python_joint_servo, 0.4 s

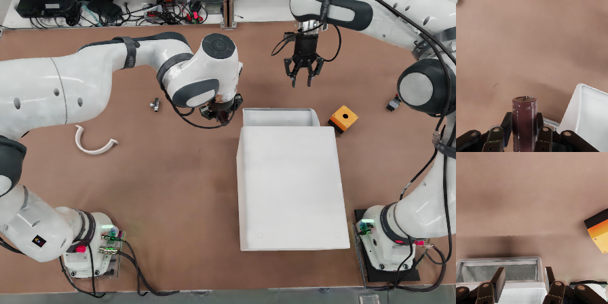R joints 10 38 16 -78 6 83 24, 496 -258 187, -59 -1 -81, 1 -100 0, 50. L joints -36 9 -22 -113 9 123 -84, 337 37 246, 9 3 -100, 36 -93 1, 29. Camera -95 12 1038, 36 1 -93, -2 -100 -2
right.servo_j([0.178, 0.658, 0.282, -1.368, 0.097, 1.442, 0.420])
right.gripper.move(0.050)
left.servo_j([-0.636, 0.162, -0.385, -1.968, 0.163, 2.146, -1.466])
left.gripper.move(0.029)

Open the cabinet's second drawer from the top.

right.servo_j([0.178, 0.658, 0.282, -1.368, 0.097, 1.444, 0.422])
left.servo_j([-0.700, 0.347, -0.401, -1.662, 0.240, 2.012, -1.384])
left.gripper.move(0.000)
